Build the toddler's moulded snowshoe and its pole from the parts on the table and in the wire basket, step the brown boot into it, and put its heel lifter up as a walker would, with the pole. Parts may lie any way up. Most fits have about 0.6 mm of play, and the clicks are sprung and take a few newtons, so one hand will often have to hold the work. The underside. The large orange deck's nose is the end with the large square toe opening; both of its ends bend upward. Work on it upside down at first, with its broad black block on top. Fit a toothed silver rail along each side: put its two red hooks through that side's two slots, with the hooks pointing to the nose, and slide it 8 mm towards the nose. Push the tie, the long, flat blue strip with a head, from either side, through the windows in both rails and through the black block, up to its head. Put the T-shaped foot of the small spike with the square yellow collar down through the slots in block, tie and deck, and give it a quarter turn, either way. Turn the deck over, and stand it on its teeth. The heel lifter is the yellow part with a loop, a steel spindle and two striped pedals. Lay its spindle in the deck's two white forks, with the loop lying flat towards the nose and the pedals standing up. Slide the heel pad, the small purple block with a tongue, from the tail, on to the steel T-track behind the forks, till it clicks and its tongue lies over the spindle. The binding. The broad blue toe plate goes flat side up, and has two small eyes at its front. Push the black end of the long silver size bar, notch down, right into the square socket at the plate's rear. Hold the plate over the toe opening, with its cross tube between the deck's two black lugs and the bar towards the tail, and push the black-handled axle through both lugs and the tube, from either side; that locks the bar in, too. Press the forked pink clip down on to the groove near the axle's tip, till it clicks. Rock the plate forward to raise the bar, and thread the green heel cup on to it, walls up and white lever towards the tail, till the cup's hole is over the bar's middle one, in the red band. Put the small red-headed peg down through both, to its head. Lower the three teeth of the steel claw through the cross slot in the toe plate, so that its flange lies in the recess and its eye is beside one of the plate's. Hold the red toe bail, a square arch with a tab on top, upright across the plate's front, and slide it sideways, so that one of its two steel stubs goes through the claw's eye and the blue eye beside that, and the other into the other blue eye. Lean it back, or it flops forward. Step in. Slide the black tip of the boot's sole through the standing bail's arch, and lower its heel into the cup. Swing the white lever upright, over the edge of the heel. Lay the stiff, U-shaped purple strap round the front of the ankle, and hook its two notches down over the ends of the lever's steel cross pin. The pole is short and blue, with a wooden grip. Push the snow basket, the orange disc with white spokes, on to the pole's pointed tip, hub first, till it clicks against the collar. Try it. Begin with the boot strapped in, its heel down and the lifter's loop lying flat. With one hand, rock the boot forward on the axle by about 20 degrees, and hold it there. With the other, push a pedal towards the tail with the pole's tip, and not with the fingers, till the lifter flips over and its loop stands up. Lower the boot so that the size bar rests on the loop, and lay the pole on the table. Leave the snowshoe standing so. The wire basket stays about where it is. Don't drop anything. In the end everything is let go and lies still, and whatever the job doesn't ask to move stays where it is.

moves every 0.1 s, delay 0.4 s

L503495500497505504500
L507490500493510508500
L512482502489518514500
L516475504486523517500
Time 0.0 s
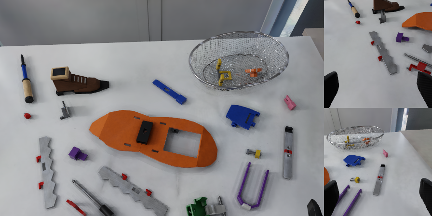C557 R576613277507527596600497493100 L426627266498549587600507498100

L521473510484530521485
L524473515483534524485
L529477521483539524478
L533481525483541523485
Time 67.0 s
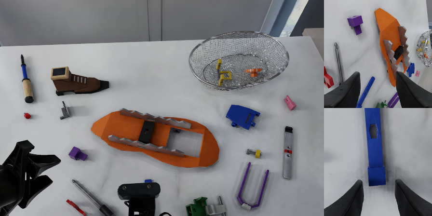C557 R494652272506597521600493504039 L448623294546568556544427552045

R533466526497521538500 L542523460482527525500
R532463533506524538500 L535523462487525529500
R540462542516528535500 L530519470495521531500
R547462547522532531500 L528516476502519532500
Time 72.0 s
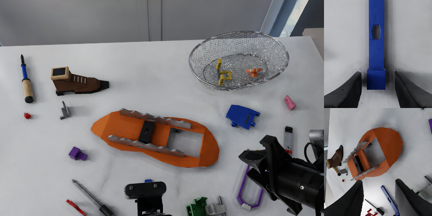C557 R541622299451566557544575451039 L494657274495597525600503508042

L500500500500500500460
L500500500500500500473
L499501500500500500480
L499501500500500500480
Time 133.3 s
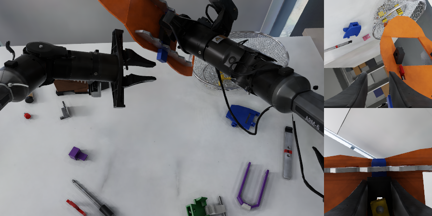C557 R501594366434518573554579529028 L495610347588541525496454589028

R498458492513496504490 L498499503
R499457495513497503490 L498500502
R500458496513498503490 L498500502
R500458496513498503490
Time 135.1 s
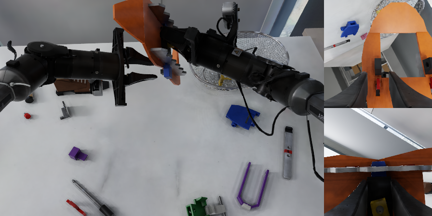C557 R500590356415502553529585544028 L496610348588540526495454589028

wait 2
L506503501499502501500
L511506503499503501500
L512507501499503501500
L512508499
L514506497
L513505498
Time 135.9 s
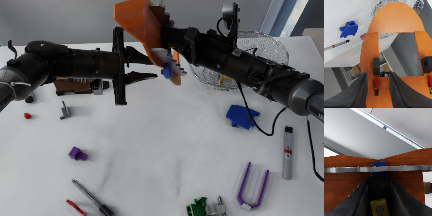C557 R500591356415502553530585543028 L496610349588540526495453588028

L513504499
L512505500
L510505500499499500500
L509505500
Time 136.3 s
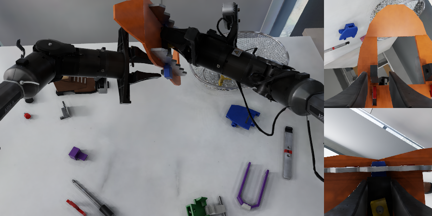C557 R500591356415502553530585543028 L498612351588540525497453588028

L507504500
L506503500499499500472
L504503499499500500472
L503502500499499500486
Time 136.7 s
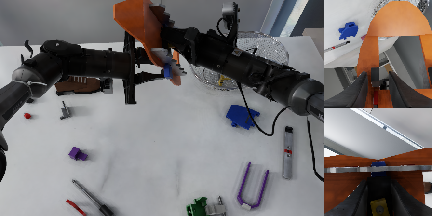C557 R500591356415502553530585543028 L501613351588540524497453588028

R498500499 L502500500500499500491
R498500499 L502500500500499500491
L502500500500499500491
hold
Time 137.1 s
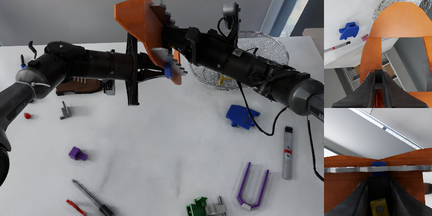C557 R501591356416502554530585544028 L502614351588541523497454589010

hold
hold
hold
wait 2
R501501500 L500499499
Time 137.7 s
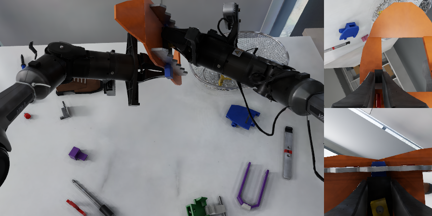C557 R501591356416503554530585543028 L502614351588541524497455589010

R502503500
R501502500500500500514
R499502499500500500512
R510502493500500500509 L501501497506505502491
R522504488 L502501494511509504491
R539504475 L504504491521515507491
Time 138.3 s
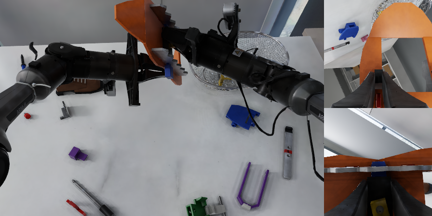C557 R501591356416503554530585543028 L502614351588541524496455589010

R553504468502500497500 L504506490528518510491
R568499488506516493500 L504508489534523512491
R579494513510532490500 L503510489538526513491
R589503528507545486500 L503508488541528512491
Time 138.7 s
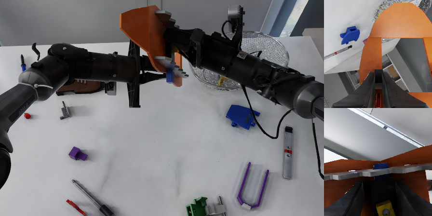C557 R504591353415502553527587541039 L504616350587543523503447585010

R594517530501550483500 L506502486541530511491
R597535517491549482500 L507498486541531509491
R597545505483547481500 L506498486539531509491
R589558486475541483500 L505499487539531508491
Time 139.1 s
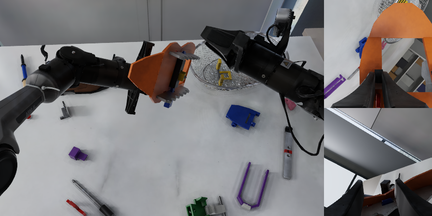C557 R524584350425497567535583543039 L505622346585550518533424557010

R581567472469535484500 L504501488538531508491
R564576455463527488500 L503501488537532508491
R550581443459520492500 L503502488536533507491
R527582432457511498500 L502502488536534507491
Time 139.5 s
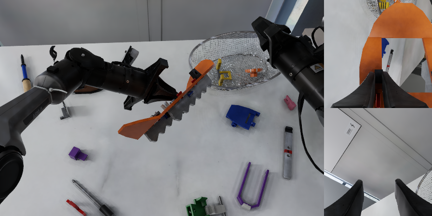C557 R553587357469508595562577514039 L507626342582556513556417503010

R509581426457504503500 L502503488535534506491
R493570429462497505500 L502503488535534506491
R485553444471493506500 L501499492522523503491
R472548441473488511500 L501500492522524503491
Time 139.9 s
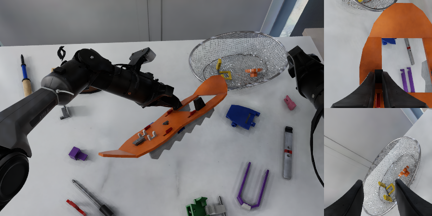C557 R573604345501540592566568469039 L508630338578562508556436448010

R454539437476482518500 L500501492524527504491
R438534430477477523500 L500504490530533505491
R430519436484474526500 L500515492526529504491
R429506443491474527500 L500525495520523502491
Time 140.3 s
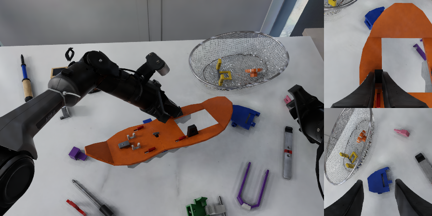C557 R572620326498568573561559447039 L509634335575567503535465413010

R440496456497477523500 L499532498510512501491
R451492466500480520500 L498535501504504500491
R470497477500486512500 L499521503
R483503483499490506500 L500506503499498498491
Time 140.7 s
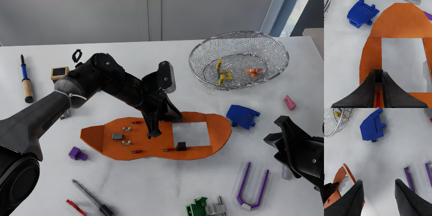C557 R555625308468575557556564447039 L509638333571571499503496400010

R491507486498493502500 L499504502
R494509488497494501500 L499504502
R494510488497494500500 L499504502
R494510488496494500500 L499504502
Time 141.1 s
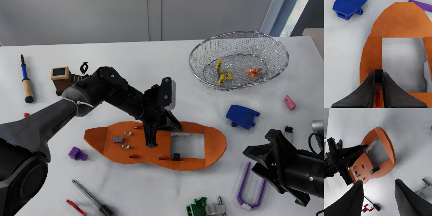C557 R543621300447566553549575456039 L509646331570571498495502400010

R495509490497495500500 L499504502
R497507493498497500500 L499504502
R499506496 L499504502
R500503499 L499503501
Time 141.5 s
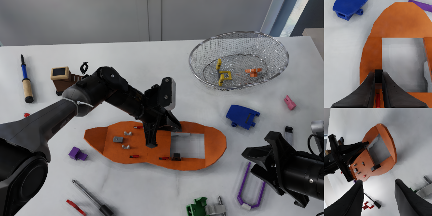C557 R542621299445566552549575457039 L509646332570571498495502400010

L499503501
L499503501
L499502500
L499502500
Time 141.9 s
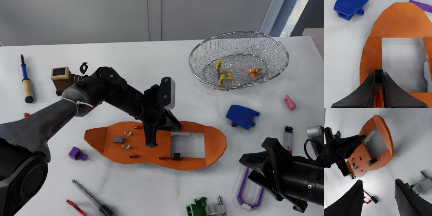C557 R541622297443566549551575457039 L509646332571571498495502400010

L500502500
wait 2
L499500500500500500519
L498498500500500500519
R499497510500496498500 L489489500500500500515
R497494519500492495500 L480476499
R496490535501487490500 L464459498497498500500
R495489545501483487500 L450445498495495500500
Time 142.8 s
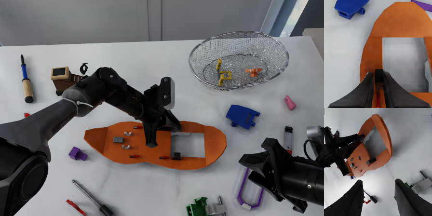C557 R541623297443567548551575457039 L509648333571571499497502400020

R497492556501481482491 L443442494487481498500
R500497562500481479491 L441446490480468496500
R503502567501483476491 L444455483474460494500
R506507569501485475495 L448460482472456492500
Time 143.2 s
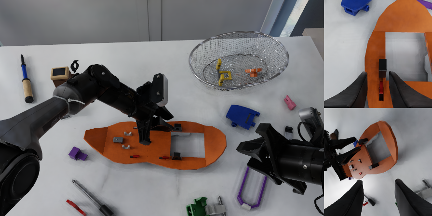C557 R540621305444570544559571462039 L503643334571571501499502400028

R508510571503488473500 L451466478472455491500
R510513573504490472500 L452470476473454490500
R511514573506493471500 L454476471474455488500
R511514574508496471500 L456479469474455487500
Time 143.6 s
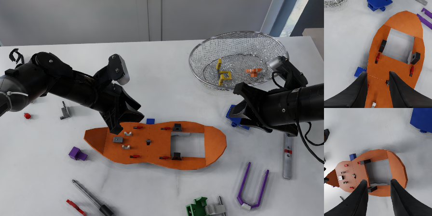C557 R540620327453581534580555478027 L484628330571569511533481407028

R510518567509499474500 L458485466475455485500
R510520560509501477500 L460489463475455485500
R507527540506501486500 L462495460476455483500
R504531524504501493500 L464499459477455483500
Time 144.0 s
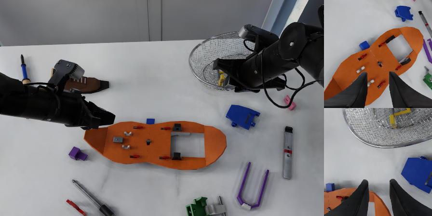C557 R541626352475591534595529492026 L469621322568568527569453445028

R501519511502500498500 L468504459479457482500
R499505508503500500500 L472506461481460483500
R498496505503500500500 L479506467485467485500
R498492505504500500500 L484505473489474488500
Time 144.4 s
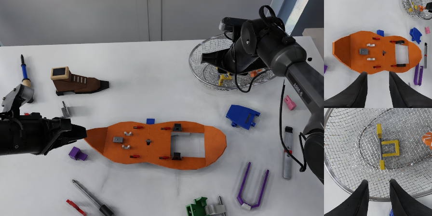C557 R543636369496592540600507494026 L456619310560567543574433500028

R498492505504500501500 L492501483494485492500
R497492505504499501500 L497498491498493496500
R498493503 L500496496500498498500
R499495501 L501495497
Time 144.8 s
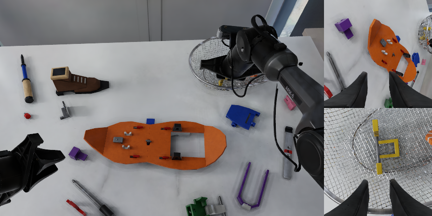C557 R544641370497592539600505494026 L448623298550568554553427543028

R499496500 L502495497
R499498500 L502495497
L502497497
L502498497
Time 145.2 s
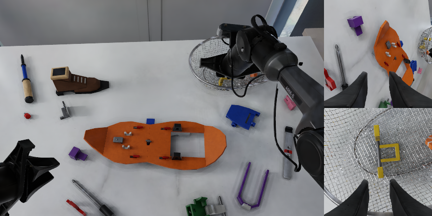C557 R543640371497591542600506494026 L446624296548568556545427551028

L502499498
L502499498
L502500498
hold
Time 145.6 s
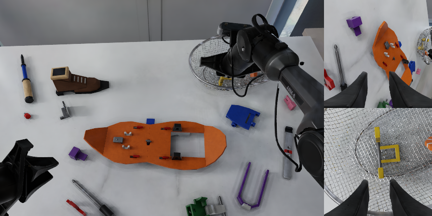C557 R543639371497590543600506494026 L446623295547567557544426551028

hold
hold
hold
R501509503499498498500
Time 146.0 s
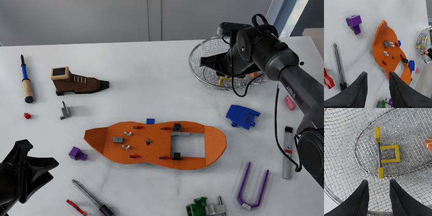C557 R543639371497590543600506494026 L446622295548567557544426551028

R502516505498496497500
R503521507497495496500
R503520504497496496500
R503518503497498498500
R503515504
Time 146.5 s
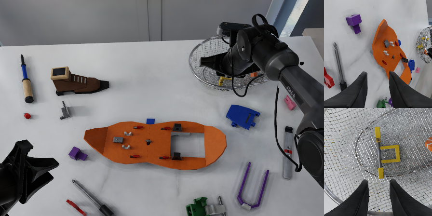C557 R543639372497590543600506496026 L446622295548567556544426551028

R503513505
R503513504
R503513503
R503512503
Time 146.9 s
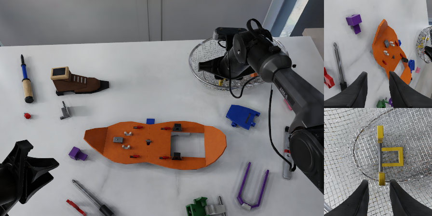C557 R543644373497591541600503500026 L446622295548567556544426551028

R504511503
R504509502
R504507502499501500474
R504505501500501500474
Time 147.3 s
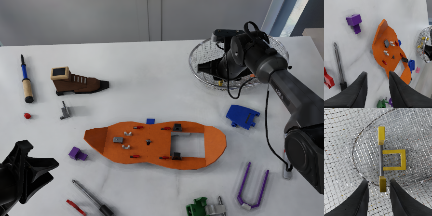C557 R543647375497591541600503501026 L446622295548567556544426551028

R504504501500501500488
R503505501499501499493
R503505500499501499493
R503504500499501500493
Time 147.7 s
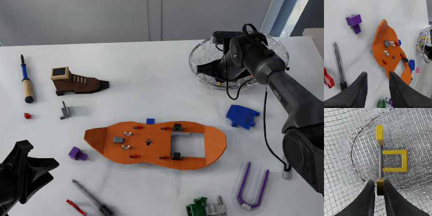C557 R543649375497591541600503501010 L446622295548567556544426551028

R503504499
R503504499
R503504499
R502504499
